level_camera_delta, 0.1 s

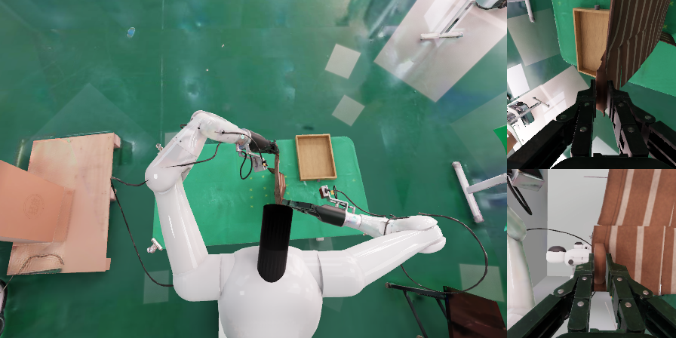R 140 1024 234, -96 1 27, 2 100 3, 12. L 108 1014 457, 58 80 15, -81 59 -2, 12. Camera 1437, 1 94 35, 100 -1 0

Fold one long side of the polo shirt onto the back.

R456530491498499505488 L458529495494502507488
